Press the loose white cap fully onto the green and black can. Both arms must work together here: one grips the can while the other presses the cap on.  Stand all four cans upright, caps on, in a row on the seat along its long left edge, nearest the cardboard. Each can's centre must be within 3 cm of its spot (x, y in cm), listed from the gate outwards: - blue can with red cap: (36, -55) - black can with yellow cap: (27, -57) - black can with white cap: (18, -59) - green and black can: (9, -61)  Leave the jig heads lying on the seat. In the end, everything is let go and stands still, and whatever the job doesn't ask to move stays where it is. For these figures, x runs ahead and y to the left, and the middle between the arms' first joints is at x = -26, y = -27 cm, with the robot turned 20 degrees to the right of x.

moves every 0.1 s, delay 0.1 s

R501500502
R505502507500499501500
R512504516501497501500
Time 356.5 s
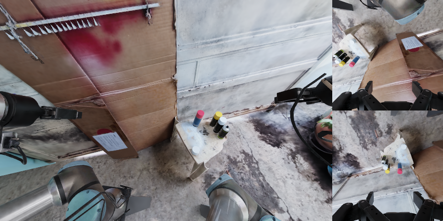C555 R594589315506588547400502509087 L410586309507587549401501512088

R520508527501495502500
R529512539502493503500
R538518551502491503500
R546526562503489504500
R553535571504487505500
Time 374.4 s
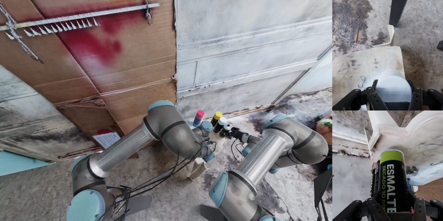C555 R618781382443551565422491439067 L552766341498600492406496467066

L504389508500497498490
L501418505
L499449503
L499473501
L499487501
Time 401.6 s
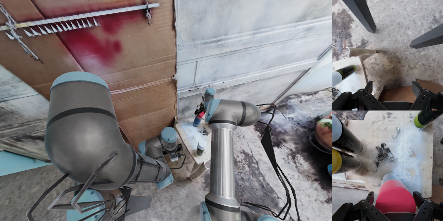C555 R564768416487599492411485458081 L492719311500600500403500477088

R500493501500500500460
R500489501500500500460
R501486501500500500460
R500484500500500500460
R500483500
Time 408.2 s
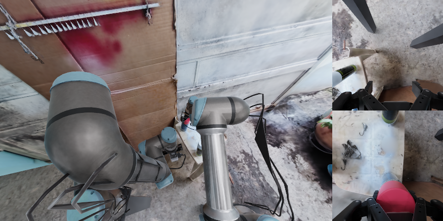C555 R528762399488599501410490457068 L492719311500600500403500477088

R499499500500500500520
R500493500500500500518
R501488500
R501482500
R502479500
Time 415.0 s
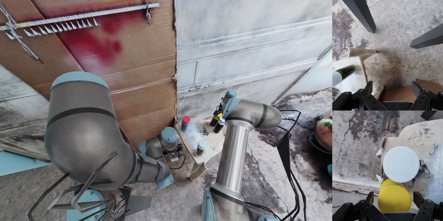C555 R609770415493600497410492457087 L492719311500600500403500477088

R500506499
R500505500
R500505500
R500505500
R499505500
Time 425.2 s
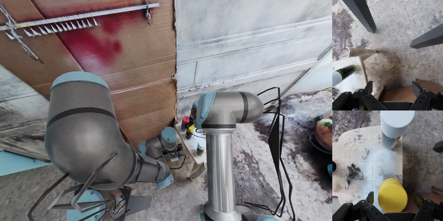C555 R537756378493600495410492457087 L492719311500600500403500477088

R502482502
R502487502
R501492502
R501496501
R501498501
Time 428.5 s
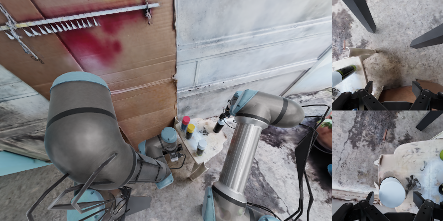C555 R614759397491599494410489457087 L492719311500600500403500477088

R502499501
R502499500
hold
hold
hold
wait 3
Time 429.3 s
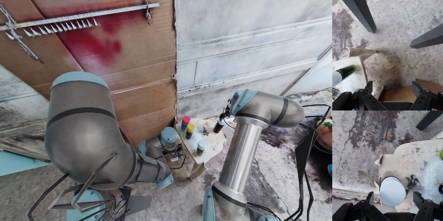C555 R615758398491599495410490457087 L492719311500600500403500477088

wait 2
R499506500
R499510500
R499511500
R498515499
R498516499
R498515499
R498515499
R498515499
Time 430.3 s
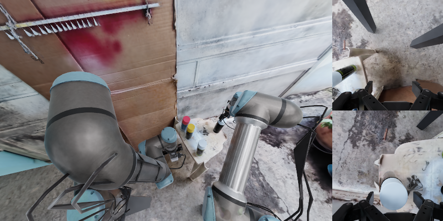C555 R615762398491599495410490457087 L492719311500600500403500477088

R497514499
R497513499
R497512499
R497511499
R498511499
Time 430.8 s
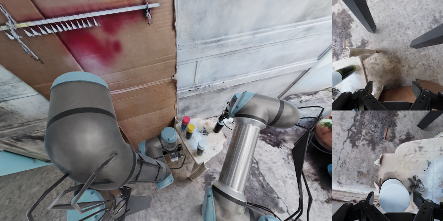C555 R614765397491599495410490458087 L492719311500600500403500477088

R498510499
R498509500
R498509500
R498508500
R498507499
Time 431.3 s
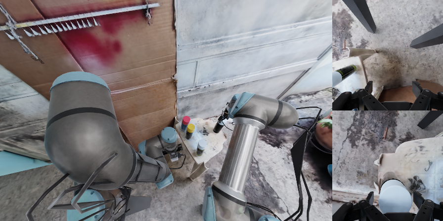C555 R614767397491599495410490458087 L492719311500600500403500477088

R497507499
R497506499
R497506499
R498506499
R498506500
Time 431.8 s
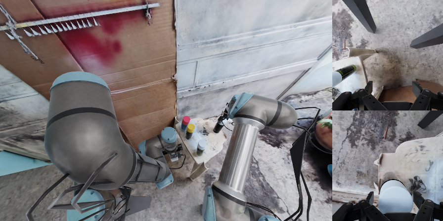C555 R614769397491599495410490458087 L492719311500600500403500477088

R498507500
R498507500
R498507499
R498506499
R498506499
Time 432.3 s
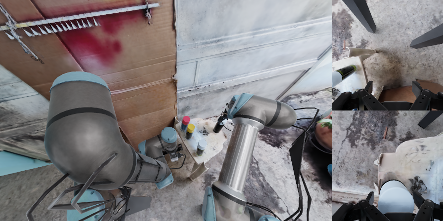C555 R614770397491599495410490458087 L492719311500600500403500477088

R498505499
R498504500
R498503500
R498502500
R498502500
R498502500
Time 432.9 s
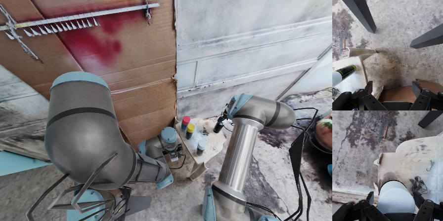C555 R614771397491599495410490458087 L492719311500600500403500477088

R499501500
hold
hold
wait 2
R500499500499500499460
R500499500499500499460
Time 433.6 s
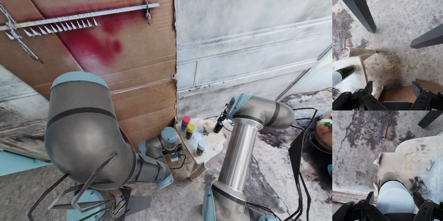C555 R613772397491599494410490457087 L492719311500600500403500477088

R500499500499500499460
R500499499
R500495499500500500460
R500491499500500500460
R500487499500500500460
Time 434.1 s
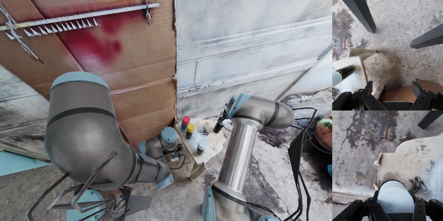C555 R613771397492599494410490458065 L492719311500600500403500477088

R501484501500500500460
R501482501
R501482501
R501485501
R500489501
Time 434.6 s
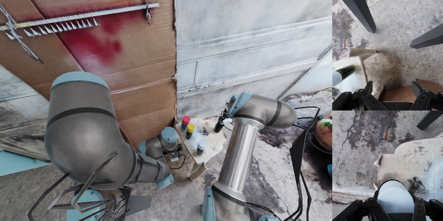C555 R613767397492599493410490458065 L492719311500600500403500477088

R500493501
R500495501
R500497501
R500498501
hold
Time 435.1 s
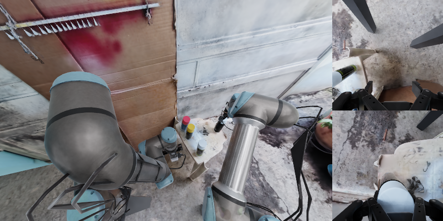C555 R613765397492599493410490458065 L492719311500600500403500477088

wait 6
R492500498
R469498492
R436495481
R400490466
R371485448499500500490
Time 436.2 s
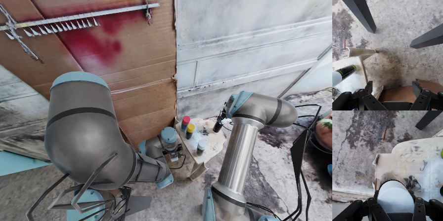C555 R604765394492599493410490458065 L492719311500600500403500477088

R393487454
R383484440
R383481428498500499490
R408484440
R408483432
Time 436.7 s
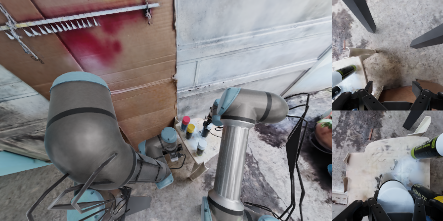C555 R572761380492599492410490458065 L492719311500600500403500477088

R420483433
R434486442
R454489457
R472493473
R485496485
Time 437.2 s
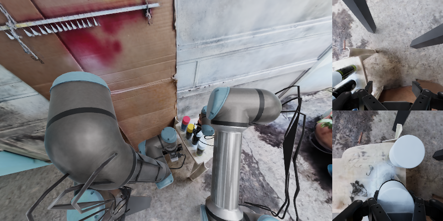C555 R550756362493599491410490458065 L492719311500600500403500477088

R493498493
R496499497
R498500499
R500500500
hold
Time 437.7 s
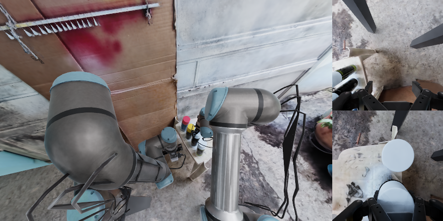C555 R547755359493599491410490458065 L492719311500600500403500477088

hold
hold
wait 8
R499503499
R499506499
R499508499
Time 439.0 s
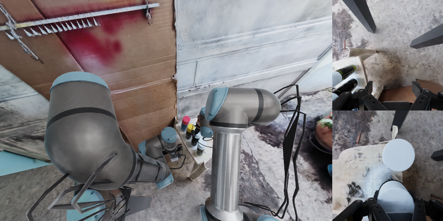C555 R547756359493599491410490458065 L492719311500600500403500477088

R500509500
R500509501
R500509501
R500508501
R500508501
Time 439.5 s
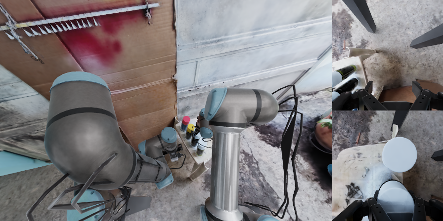C555 R547758359493599491410490458065 L492719311500600500403500477088

R500507500
R500506500
R500505500
R500505501
R500504501
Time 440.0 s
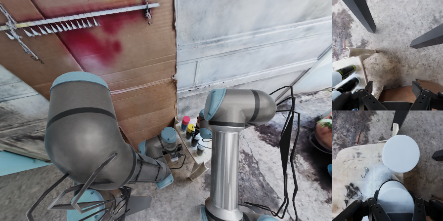C555 R547760359493599491410490458065 L492719311500600500403500477088

R500504501
R500504501
R500504501
R500504500
R500504500
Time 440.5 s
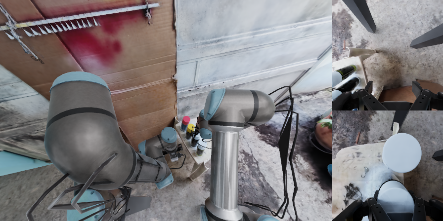C555 R547761359493599491410490458065 L492719311500600500403500477088

R500504500
R500504501
R500504501
R500504501
R500503501
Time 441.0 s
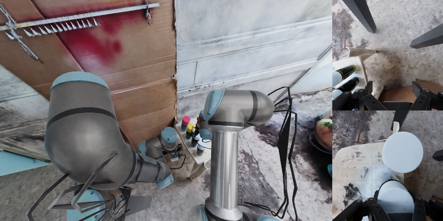C555 R547763359493599491410490458065 L492719311500600500403500477088

hold
hold
hold
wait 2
R499500499500500500523
R499500499500500500523
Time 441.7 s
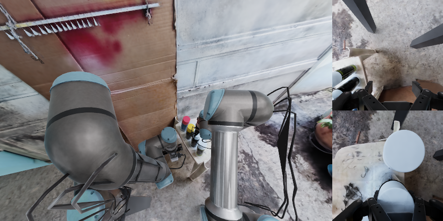C555 R547763360493599492410490458065 L492719311500600500403500477088

R499500499500500500523
R499499499500500500523
R500494499500500500520
R500489500500500500505
R501484501
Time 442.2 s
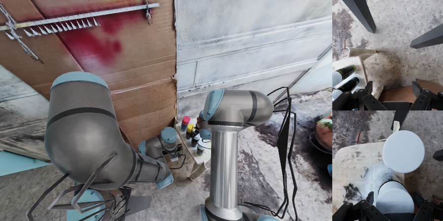C555 R547763359493599491410490458087 L492719311500600500403500477088

R501481503
R501479503
R502478503
R502478503
R502478503
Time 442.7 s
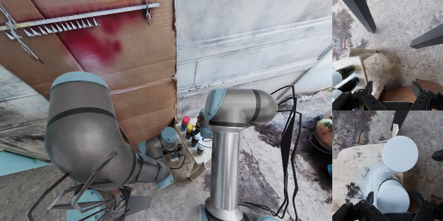C555 R547758359493599491410490458087 L492719311500600500403500477088

R502478503
R502478503
R502477503
R502477503
R502477503
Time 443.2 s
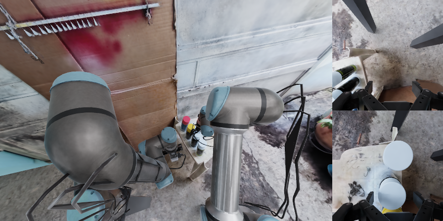C555 R548752360493599491410490458087 L492719311500600500403500477088

R502478503
R502483502
R502488502
R502492501
R501495501
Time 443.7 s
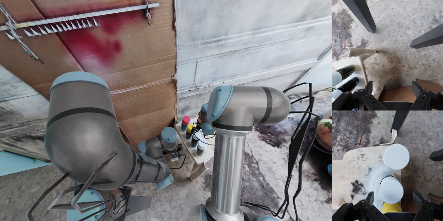C555 R548747360493599491410490458087 L492719311500600500403500477088

R501497501
R501497501
R501498501
hold
hold
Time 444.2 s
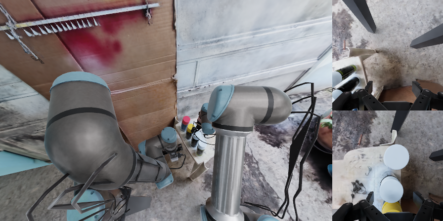C555 R548746361493599491410490458087 L492719311500600500403500477088

hold
hold
hold
hold
hold
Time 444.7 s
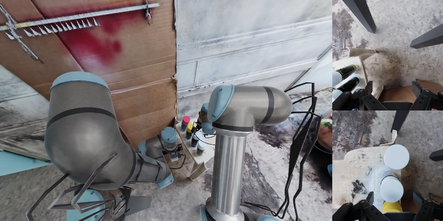C555 R548745361493599492410490458087 L492719311500600500403500477088

hold
hold
hold
hold
hold
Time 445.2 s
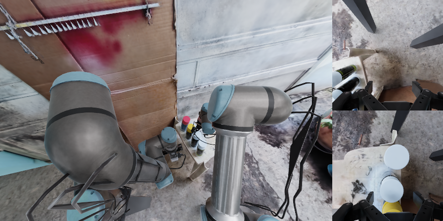C555 R548745361493599492410490458087 L492719311500600500403500477088

hold
hold
hold
hold
hold
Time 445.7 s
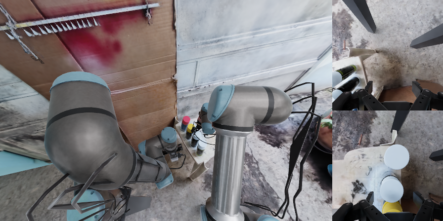C555 R548745361493599492410490458087 L492719311500600500403500477088

done
